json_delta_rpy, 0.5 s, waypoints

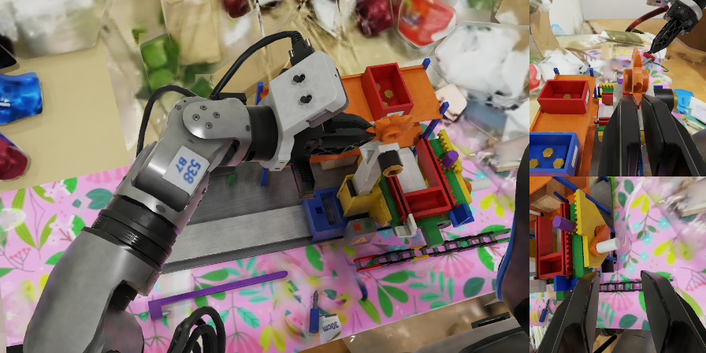R 191 -255 128, 64 36 -68, -10 -84 -53, 29. L 267 -29 222, -5 -96 -28, -100 5 0, 6. Camera 20 194 715, 40 -21 -89, -28 -95 10

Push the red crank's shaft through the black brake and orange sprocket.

{"right": {"position": {"x": -4.3, "y": -32.0, "z": -11.5}, "rotation": {"roll": -4.7, "pitch": 6.9, "yaw": -8.2}, "grip": 0.37}, "left": {"position": {"x": -0.1, "y": 0.0, "z": -0.1}, "rotation": {"roll": 0.0, "pitch": 0.0, "yaw": 0.1}, "grip": 0.00}}
